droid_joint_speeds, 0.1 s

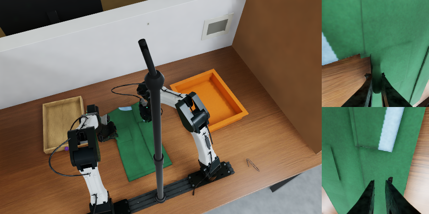R joints 21 118 87 -52 -14 24, 369 -64 58, 1 26 -97, -3 -97 -26, 12. L joints -9 116 73 -43 27 -10, 358 115 24, -1 -46 -89, 1 -89 46, 11. Camera -263 95 1187, 51 -19 -84, -35 -94 0

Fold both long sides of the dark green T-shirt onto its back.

[-0.32, 0.03, -0.40, 0.46, -0.66, -0.27, 0.96, 0.00, 0.00, 0.00, 0.00, 0.00, 0.00, 1.00]
